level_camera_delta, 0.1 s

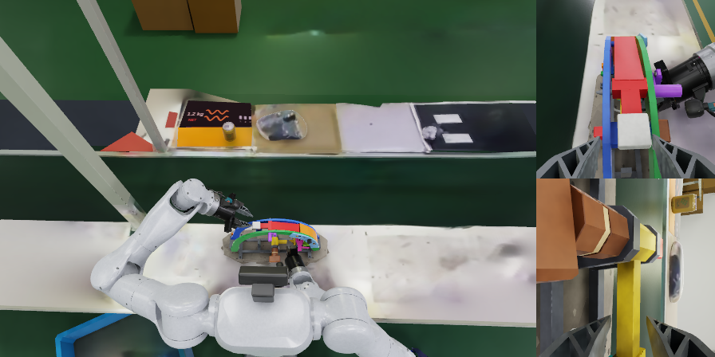R 53 1227 455, -19 39 90, 0 -92 40, 23. L -92 1037 472, 73 68 -4, -3 -2 -100, 35. Camera 1317, -2 85 53, 100 2 0

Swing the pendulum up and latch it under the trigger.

R500502505500500500501 L500500500500500500499
